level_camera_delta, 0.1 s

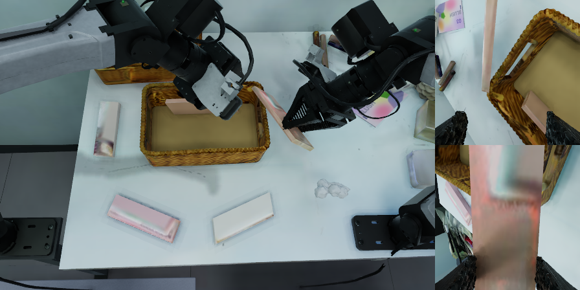R 165 565 300, -62 76 -18, 74 65 19, 47. L 40 538 359, 62 78 10, -62 56 -55, 61. Camera 716, 3 91 41, 100 -3 0

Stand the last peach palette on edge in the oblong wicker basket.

R484485512506490516494 L512461479507515488501
